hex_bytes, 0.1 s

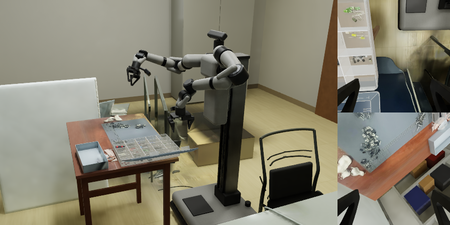R -247 538 2052, -27 83 -49, -8 -52 -85, 89. L 69 699 1652, 5 100 4, 94 -6 33, 89. Camera 823, 0 34 94, 100 0 0

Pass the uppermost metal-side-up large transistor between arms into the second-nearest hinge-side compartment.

7F68378B07F185B82F02280080080080080080002A
